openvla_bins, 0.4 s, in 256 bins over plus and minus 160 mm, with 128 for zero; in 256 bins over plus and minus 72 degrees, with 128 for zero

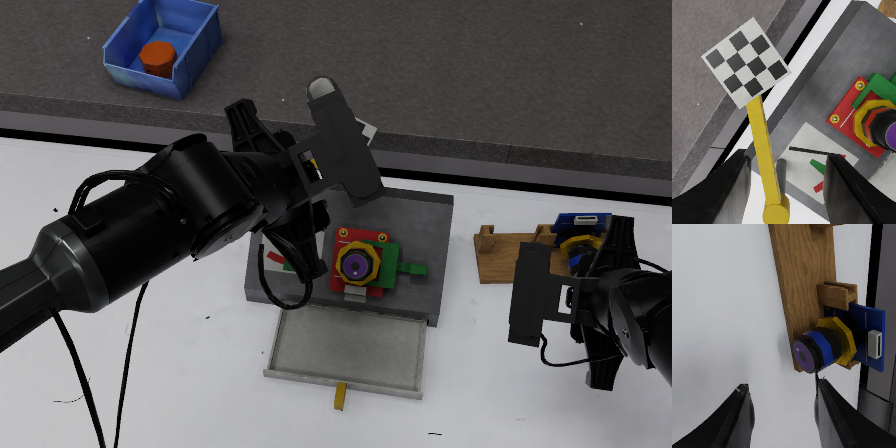R 256 72 741, 9 1 100, 13 -99 0, 31. L -29 -35 674, 28 -10 96, 41 91 -2, 38. Camera 758, 0 -58 -81

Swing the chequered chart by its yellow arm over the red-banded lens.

128 128 128 128 128 128 76 115 126 136 130 134 115 96
